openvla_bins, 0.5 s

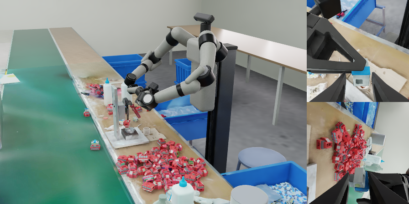R -11 16 1896, 54 62 -57, 27 -77 -58, 26. L -19 19 1870, 27 27 92, 82 43 -37, 35. Camera 853, 0 -94 -34

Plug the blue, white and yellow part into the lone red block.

128 128 128 128 128 128 0 130 129 129 128 128 128 99
